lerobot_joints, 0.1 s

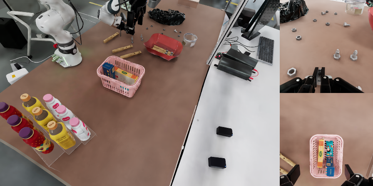R joints -1 1 -1 -90 0 90 -5, 557 -542 461, -1 0 -100, 6 -100 0, 91. L joints -85 45 0 -100 47 100 -152, 242 48 34, 67 53 -52, 62 -78 1, 10. Camera 847 -1137 852, -22 55 -80, 89 45 6
{"right_j1.pos": -1.2, "right_j2.pos": 1.1, "right_j3.pos": -1.4, "right_j4.pos": -89.5, "right_j5.pos": 0.3, "right_j6.pos": 89.7, "right_j7.pos": -4.8, "right_grip.pos": 100, "left_j1.pos": -84.8, "left_j2.pos": 44.7, "left_j3.pos": -0.2, "left_j4.pos": -100.3, "left_j5.pos": 46.8, "left_j6.pos": 99.8, "left_j7.pos": -152.2, "left_grip.pos": 11}

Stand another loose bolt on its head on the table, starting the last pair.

{"right_j1.pos": -1.2, "right_j2.pos": 1.1, "right_j3.pos": -1.4, "right_j4.pos": -89.5, "right_j5.pos": 0.3, "right_j6.pos": 89.7, "right_j7.pos": -4.8, "right_grip.pos": 100, "left_j1.pos": -84.9, "left_j2.pos": 44.6, "left_j3.pos": -0.4, "left_j4.pos": -100.6, "left_j5.pos": 46.0, "left_j6.pos": 99.5, "left_j7.pos": -152.5, "left_grip.pos": 3}
